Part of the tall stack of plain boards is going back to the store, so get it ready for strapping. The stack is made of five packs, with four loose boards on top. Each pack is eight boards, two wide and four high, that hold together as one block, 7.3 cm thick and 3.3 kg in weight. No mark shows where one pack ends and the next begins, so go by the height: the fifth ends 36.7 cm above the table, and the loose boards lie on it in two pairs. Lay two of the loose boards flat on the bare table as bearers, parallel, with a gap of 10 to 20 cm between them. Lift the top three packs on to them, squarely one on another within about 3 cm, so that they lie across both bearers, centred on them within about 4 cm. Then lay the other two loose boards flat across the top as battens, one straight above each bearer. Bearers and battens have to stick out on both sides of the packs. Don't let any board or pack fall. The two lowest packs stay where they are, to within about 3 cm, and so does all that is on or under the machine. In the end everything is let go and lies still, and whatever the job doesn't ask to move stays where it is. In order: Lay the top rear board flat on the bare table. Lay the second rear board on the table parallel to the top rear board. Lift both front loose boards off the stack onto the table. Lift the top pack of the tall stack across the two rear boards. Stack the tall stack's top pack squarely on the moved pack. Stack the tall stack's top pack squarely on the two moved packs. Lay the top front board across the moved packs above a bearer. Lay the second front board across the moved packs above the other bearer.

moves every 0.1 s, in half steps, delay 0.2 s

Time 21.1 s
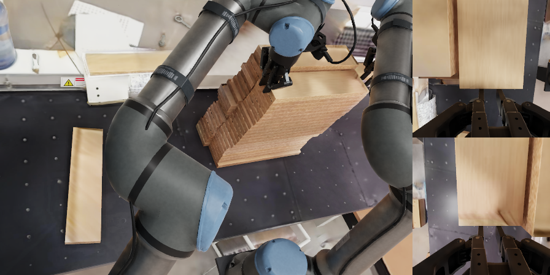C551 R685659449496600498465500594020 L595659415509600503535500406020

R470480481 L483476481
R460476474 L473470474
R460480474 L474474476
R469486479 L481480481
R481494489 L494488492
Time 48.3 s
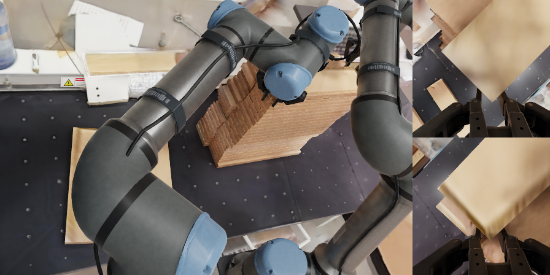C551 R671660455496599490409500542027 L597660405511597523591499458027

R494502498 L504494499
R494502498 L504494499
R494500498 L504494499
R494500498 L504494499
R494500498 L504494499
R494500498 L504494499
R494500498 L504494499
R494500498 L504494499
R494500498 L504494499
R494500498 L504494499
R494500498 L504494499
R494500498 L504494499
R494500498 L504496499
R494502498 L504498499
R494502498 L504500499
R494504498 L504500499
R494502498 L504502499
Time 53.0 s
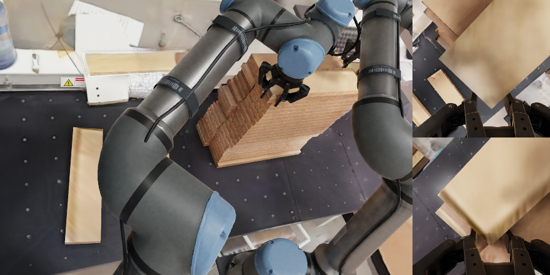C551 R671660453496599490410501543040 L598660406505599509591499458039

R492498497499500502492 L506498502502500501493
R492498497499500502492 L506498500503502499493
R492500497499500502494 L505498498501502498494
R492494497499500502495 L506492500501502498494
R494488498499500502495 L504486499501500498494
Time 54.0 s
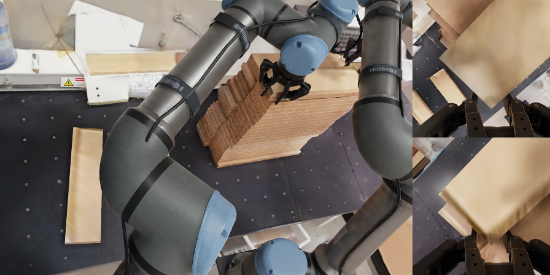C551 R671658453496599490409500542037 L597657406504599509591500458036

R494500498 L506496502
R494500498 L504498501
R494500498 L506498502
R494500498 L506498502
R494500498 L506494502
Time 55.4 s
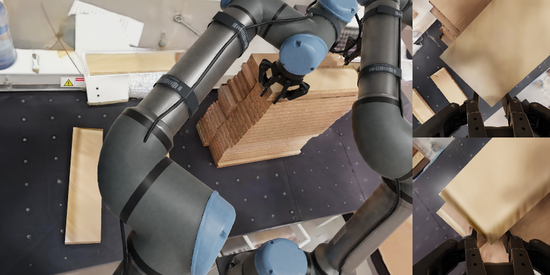C551 R668657453496599490409500541036 L595657404504599510591500459033

R398472490499486502490 L429468461501488498500
R375472488499484502490 L415468453501484498500
R367472486499482502490 L409468451503482499500
R362476484499482502490 L406472448503482499500
R360480483499482502490 L403476449503482499514
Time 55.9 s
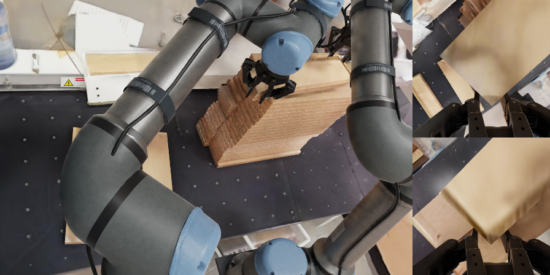C551 R646651451497599490405500531035 L578651395503600509595500469031

R358486482499482502490 L403482449503482499500
R358488482499482502490 L405486450503482499500
R360494481500482500500 L406492448503482499492
R361498479500482500504 L406494448503482499486
R359504479499482502506 L407500451503482499486
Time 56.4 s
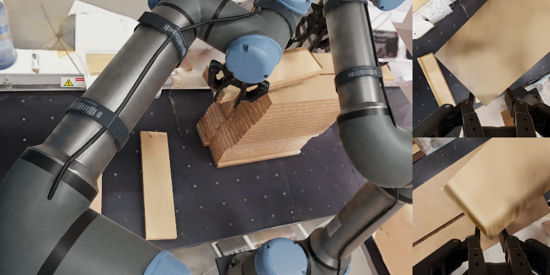C551 R615648448498599489401500517026 L556649383502600510598500483046

R355506477499482504506 L413504453503482499500
R358514476499482502500 L412510455503482499500
R359516474499482502500 L413514453503482499500
R361522475499482502500 L414520455503482497500
R361526475499482502500 L418524457503482499500
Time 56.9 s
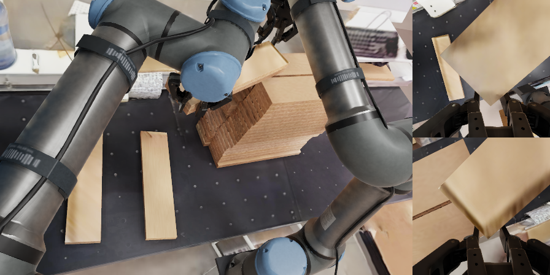C551 R585651445500599490400500503032 L535651371500600510600501497032

R361536475497480501500 L420530457503482499500
R363540474497480501500 L421534460503484499500
R365546474497480501500 L422540462504482499500
R368550473497482501500 L426544462503482499500
R368556473497482501500 L428550462504482499500
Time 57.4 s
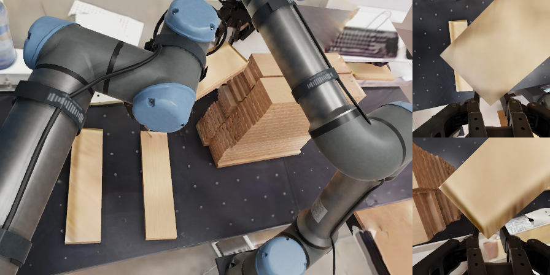C551 R555658440501599490401500489032 L516659361499600509599500511032

R369560474497482501500 L430554465503484499500
R372564473497482501500 L433558468504484499500
R374566473497482501500 L435560469503482499500
R375568469497482501500 L436564469504482499500
R377570470497482501500 L436566471503484499500
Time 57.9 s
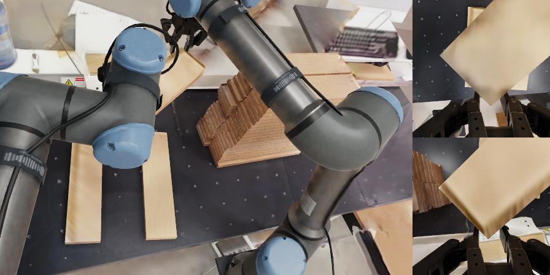C551 R528671436502599490403500475032 L500672352497599510597501525032

R380574469498482499500 L438568472503484499500
R380576469498482499500 L439568475503484499500
R380576469497482501500 L443570476504482499500
R380576469497482501500 L443572476504484499500
R380576467497482501500 L443572476504484499500
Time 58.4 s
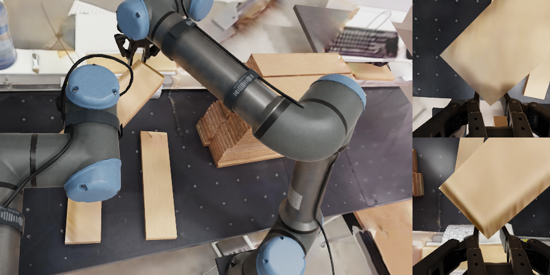C551 R502688432504600491407500462032 L485688344496600509593501538032

R381576465497482501500 L442572478504484499500
R383578466497482501500 L443572480504482499500
R383578464498482499500 L443572480504482501500
R382578461498482499500 L444572478502484501500
R382578461498482499500 L443572480504484501500
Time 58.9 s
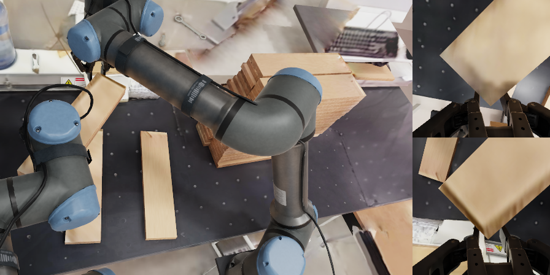C551 R477705427505600491413500450032 L472706338495600508586500550032

R383578459497482501500 L441572480504484499500
R385578458497480501500 L443572482504482499500
R388580457497480501500 L443574482504484501500
R388582457496480499500 L444576485504484501500
R392586456496482499500 L446580485504484501500
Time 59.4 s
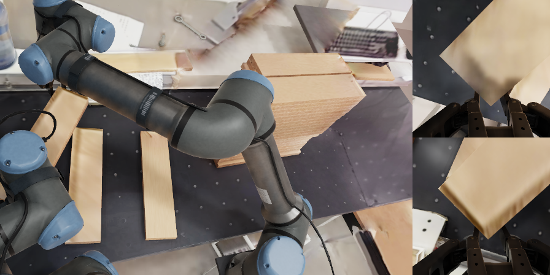C551 R452722420506600492421500439032 L459723332494600508579500561032

R396590458496484499500 L450582487502484501500
R416588460498486499500 L459580490502488501500
R430582465498488499500 L465574492502490501500
R455566472498492499500 L475558498504494501500
R467552478 L484546503
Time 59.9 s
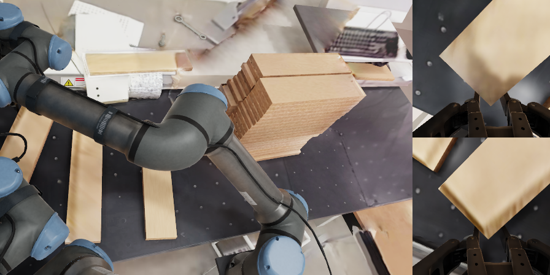C551 R430742414507600493429500430032 L449743327493600507571500570032

R485536482 L492528506
R489526483 L495520507
R494518485 L497510508
R496516486 L497508508
R497512484 L497506508
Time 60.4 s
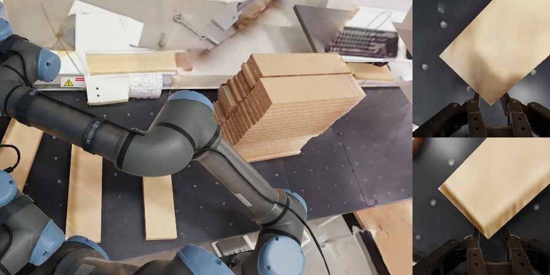C551 R427748413507600493429500429032 L447750327493599507571500571032

R497512484 L498504506
R499510485 L498502506
R497506484 L497498508
R497504484 L499498508
R496502486 L499496508
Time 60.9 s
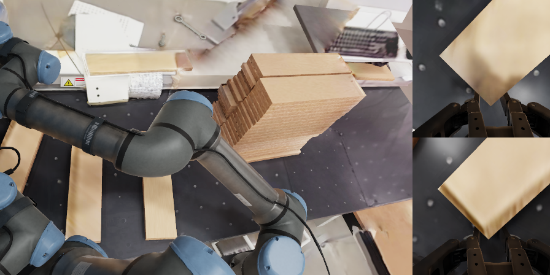C551 R427750413507600493429500429032 L447751326492599507571500571032

R500500500500500500500 L500500500500500500500
hold
R499502510 L501496490
R499500508 L501496492
R499500508 L500498494
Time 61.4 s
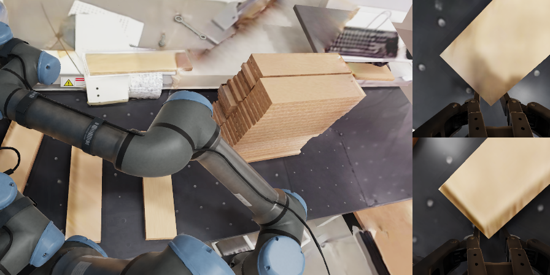C551 R427750413507600493429500429032 L447751326493599507571500571032

hold
hold
hold
hold
R494502506500500500517 L506500494500500500517
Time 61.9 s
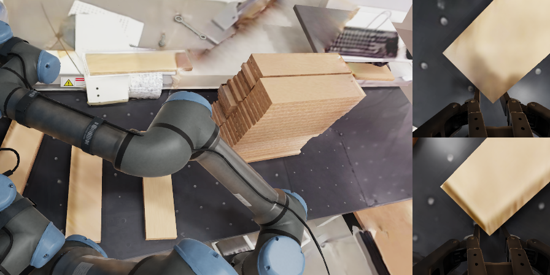C551 R427750414507600493429500429032 L447751325492599507571500571032

R487502512500500500517 L513502488500500500517
R487496512500500500517 L513494488500500500517
R495490507500500500505 L506488494500500500506
R501472504 L504468495
R500458506502500501500 L506456496
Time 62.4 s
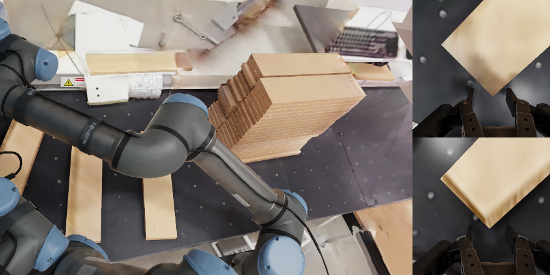C551 R425749416507600493429500429049 L449750324493599507571500571049

R520434509503504503500 L516444501502504501500
R544428509503508503500 L526444509
R586420509501512503500 L543448521502510501500
R609420510500516500500 L552452528500512500500
R636424511500518500500 L564460535499518502500
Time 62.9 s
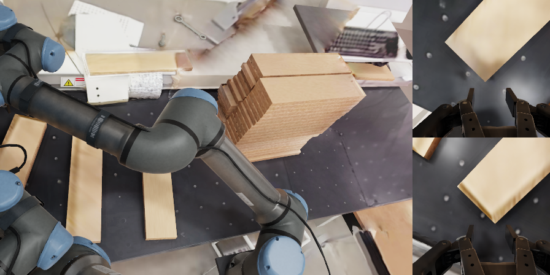C551 R432737418505600494427500432049 L454739325493599508572500569049

R641426515502520501500 L567462538499516502500
R650432520502520501500 L572466542499518502500
R650434525500520500500 L572464544500518500500
R650436531500520500500 L575460545500520500500
R649438535499520502500 L578456544502518501500
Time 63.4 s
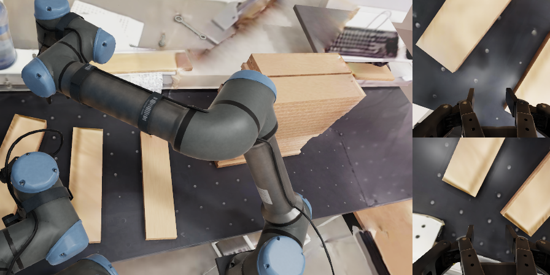C551 R464722421505600494417501444049 L469731333493599509581500559049

R646438542499520502500 L580452545502520501500
R647438547500520500500 L582450543502520501500
R645438552500518500500 L586446545500520500500
R646440555500518500500 L589444543500520500500
R645440559500518500496 L588440545500520500496
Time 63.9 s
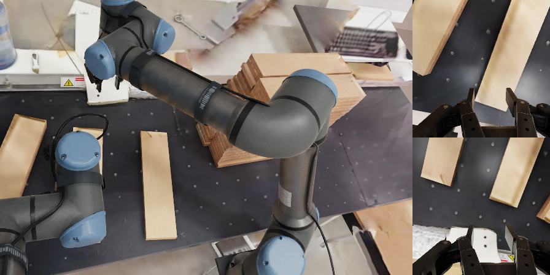C551 R497708430504600493410500457049 L488720343495599511589500546049

R642440560500520500500 L588440545499520502500
R642442562502518501495 L590438546499520502495
R641444564502518501500 L591438544499520502500
R642444562500518500500 L591436544500522500500
R641442564500520500500 L592436547502520501500
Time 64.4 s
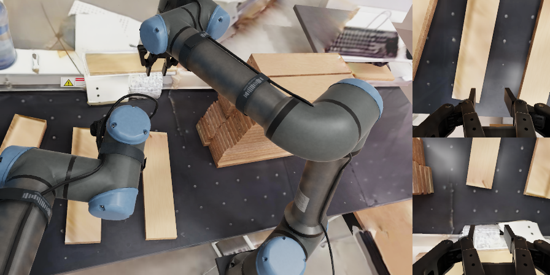C551 R529695444502600493405500470044 L508707354496599511595500531044

R641442564500520500500 L592438547502522501500
R641442564502518501500 L592438547502520501500
R643444562502518501500 L592440547500522500500
R645444559502520501500 L592440547500522500500
R645444557503520499500 L594442547500522500500
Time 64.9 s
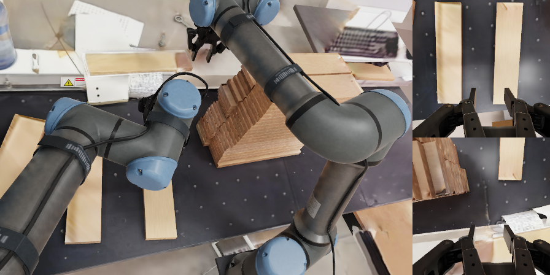C551 R561683458501600493401500484044 L529693364498599513599500515044

R646448555503520499500 L594442547500522500500
R647450553503520499500 L593444549500522500500
R649452552502522501500 L593444549500522500500
R651452548502522501500 L593444549502522501500
R651454546502522501500 L594444547502522501500
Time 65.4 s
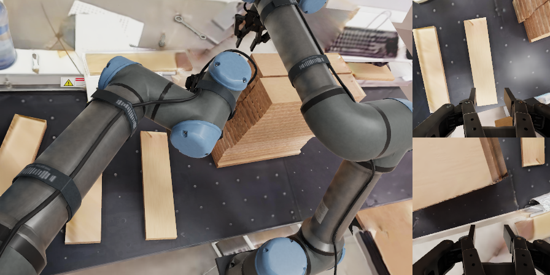C551 R597669472500600495400500502044 L552678376500599513600500496044

R651454540503522499495 L592444547502522501495
R654456539503522499495 L591446549500522500495
R656458531503522499495 L591444549500522500495
R657458529503524499500 L589444548500522500500
R660462522504524499500 L590442546502522501500
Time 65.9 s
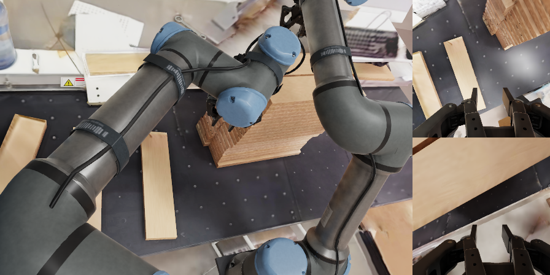C551 R628660480499600497402500518039 L570667386502599514598500481039

R660464520504526499500 L588444545502524501500
R652474513504524499500 L584450544500522500500
R640480511503524497500 L577456541500520500500
R611498509503518499500 L562474534501516498500
R589506512503516499500 L552488528503514499500
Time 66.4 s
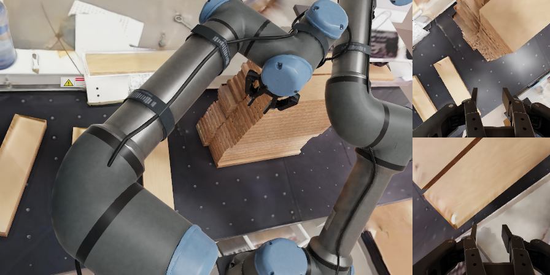C551 R662652484500600500407500536039 L589655396505599514594500465039

R548520514500510500500 L530508517500508500500
R522524516 L519516511
R503518510 L505514504
R501508504 L503506503
hold
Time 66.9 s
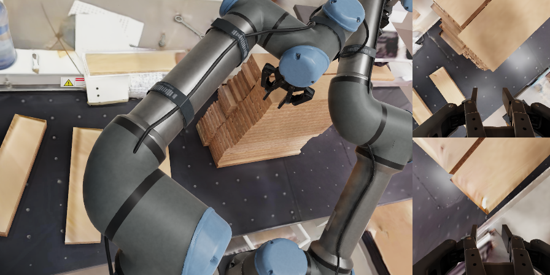C551 R674655486500600501410500543039 L597655400506599514591500459039

hold
R501510496497500501500 L498510506
R501518492495500502500 L496518511500502500500
R499536489490502505500 L498534512
R499546489485502507500 L499544510
R496550486485502507500 L501546504
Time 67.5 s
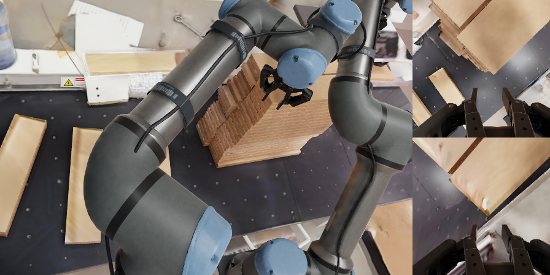C551 R674658485499600498410500543039 L596658401506599514591500458039

R493542483487500508500 L501536504
R492526480492500504500 L501520504
R493508483 L501508504
R494502487
R493496491
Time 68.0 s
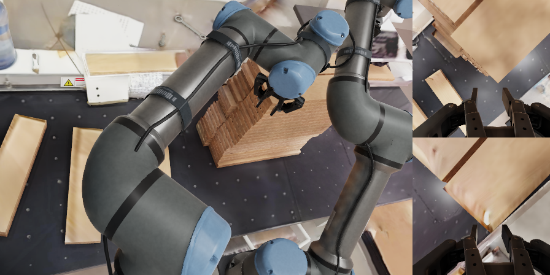C551 R673666482495599489410500544039 L597665402506599514591500458039

R490496492
R489496490
R488498487
R486498485
R484498486
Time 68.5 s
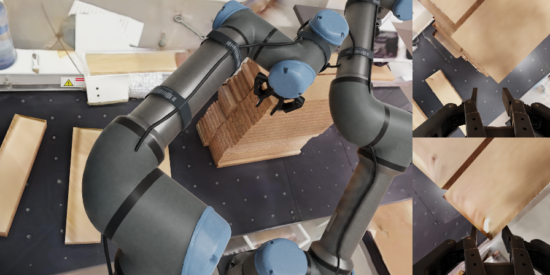C551 R671666479495599489410500544039 L597665402506599514591500458039

R484498486
R482498485
R482496483
R484496486
R487496489
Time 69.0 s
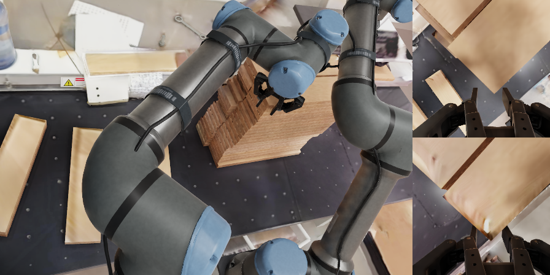C551 R668666477495599489410500544039 L597665402506599514591500458039

R492498493
R495498496
R496498499
R496498499
hold
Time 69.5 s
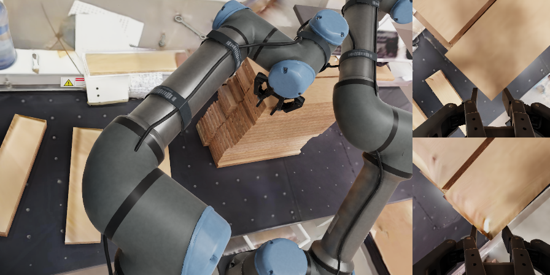C551 R667666475495599489410500544039 L597665402506599514591500458039

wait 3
R498498499497500501500 L503502503501502498500
R499500497 L506502508
L506502508
R497500497 L504500506
R494498494 L504500506
R492498493499500502486 L506498506503500499486
R492498493499500502486 L507498509503500499487
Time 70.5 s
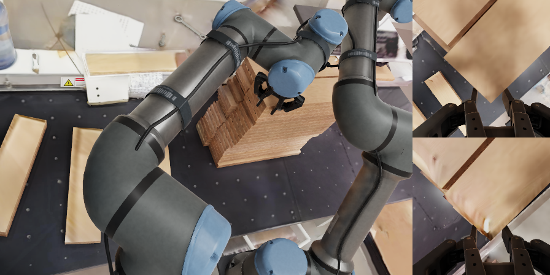C551 R667666475495599489410500544039 L597666403507599514590500457039

R489496494499500502486 L506494506503502499486
R486492491499500504488 L505492504
R481488487499500504490 L503486503
R480482491499500504490 L503480503504500495490
R471472486499498504492 L497476501503500497489
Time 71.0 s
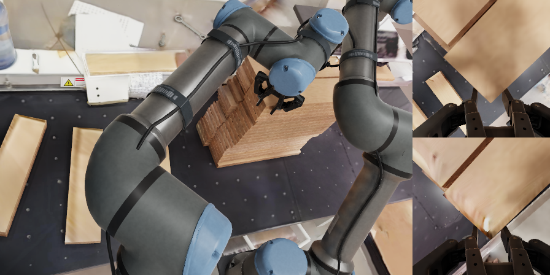C551 R669667476496599489410501545034 L597665404506599514590500457037

R462470482498500506494 L492478497503500497491
R465472486501498504494 L499480502503500497491
R462474482 L502474505506500496500
R454464480500498506500 L508472507506500496500
R462474482500498506500 L507472509506500496500
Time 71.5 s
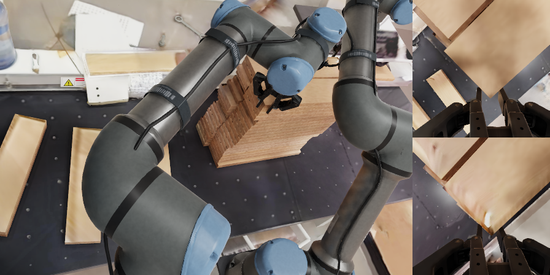C551 R669666476497599489411502545025 L595666403506599513590500457026

R500500500500500500500 L500500500500500500500
R500500500 L500500500
R507506509 L494508494
R512510508 L503512497
R512508508 L501510496
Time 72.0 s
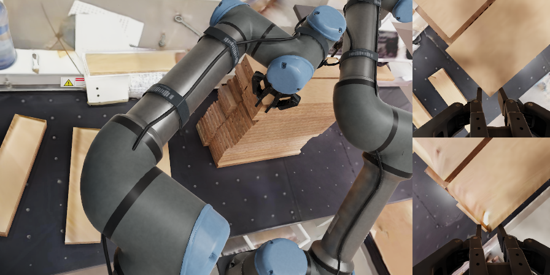C551 R669665475496599490411501545025 L594665402505599513590501457026

R508506503 L504502499
R502500501
hold
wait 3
R502506501497502501525 L498504495500504500525
R503512503496504505525 L494510492501510498525
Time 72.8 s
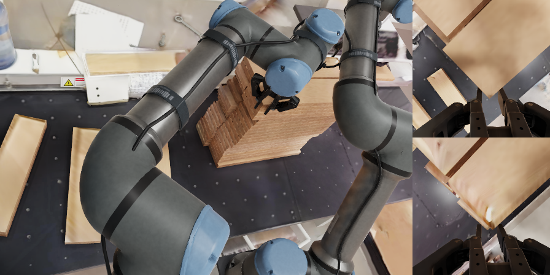C551 R670666477496599490411501545025 L594666402505599512590501457026

R502522501496504505524 L494518494501508498524
R501526498499502504512 L497522501501504498512
R496528492 L504524508
R493522489 L506524513
R493512485 L506518515
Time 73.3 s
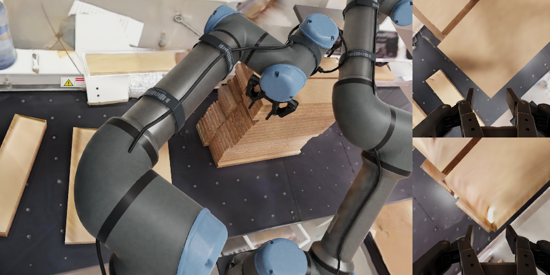C551 R671670476494599488411500546050 L594670401507599513589500454050

R490504486 L507512515
R493498491 L505504510
R495498496 L502502505
hold
hold
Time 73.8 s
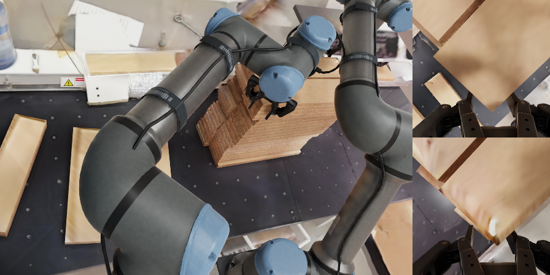C551 R670672474494599488411500546050 L595672404507599513589500454050

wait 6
R495498496 L501498503
R489496490 L504498508
R484494486 L504496512
R486494487 L504496512
R488496492 L506496508
R491498495 L506498506
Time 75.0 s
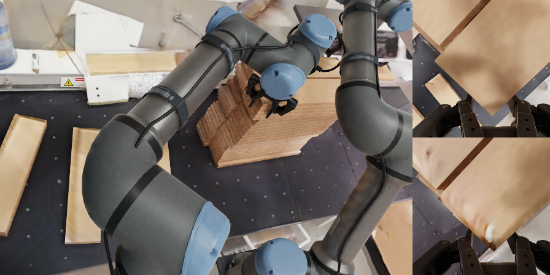C551 R667671472494599488411500546050 L596671405507599512589500454050

R492500493 L506498506
R490500492 L508498507
R487500494 L508496507
R487500494 L509496505
R487500495 L507496505
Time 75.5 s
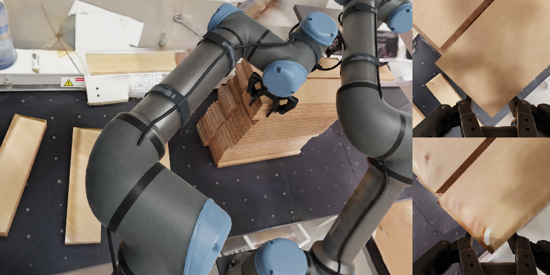C551 R667671472495599489411500547051 L596671406506599511589500454051

R489498496 L507494505
R489494496 L507490505
R484490492 L504486501
R485484495 L505480504503500497500
R484478497 L504466506504500495500
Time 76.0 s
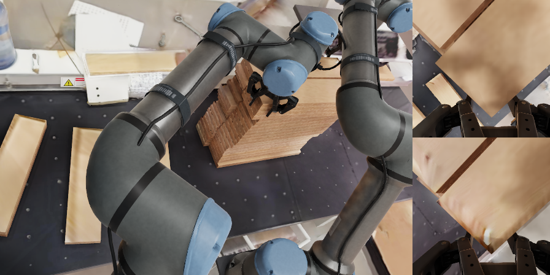C551 R667670471495599489411500547051 L595672406505599511589501454051

R486474497 L504456506506500496500
R483484494 L503470503504500495500
R485492495 L505476504
R489496496 L508486503
R491496497 L508486503
